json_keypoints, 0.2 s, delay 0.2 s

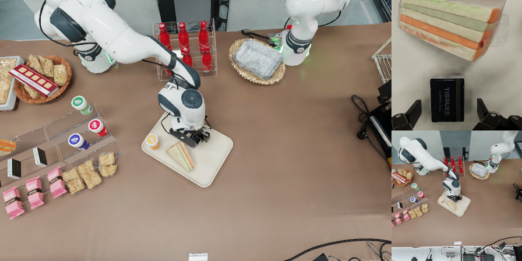R 475 514 42, -2 -2 -100, -58 -81 2, 82. Camera 863 541 1051, -38 -2 -92, 4 100 -4
{"arm": {"points": [476.6, 515.9, 162.5, 504.2, 555.2, 41.3, 445.1, 472.6, 43.6]}}

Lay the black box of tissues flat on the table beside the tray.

{"arm": {"points": [479.3, 519.5, 134.0, 497.1, 544.5, 14.0, 460.9, 494.4, 14.1]}}
